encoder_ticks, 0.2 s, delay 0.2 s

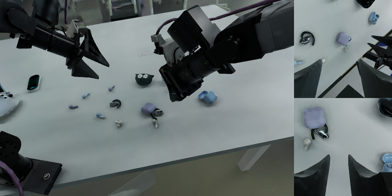R joints 58 112 80 -18 4 5, 267 8 87, 40 50 -77, 78 -63 -1, 31. L joints -9 77 53 -29 31 -35, 290 246 159, 42 -60 -68, 8 -73 68, 62. Camera -85 -7 427, 68 21 -70, 19 -98 -10
2705,3323,2959,1841,2094,2108,31,1943,2922,2647,1723,2406,1655,62

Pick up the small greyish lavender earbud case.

2726,3377,3098,1757,2077,2081,63,1980,2888,2637,1723,2398,1658,62
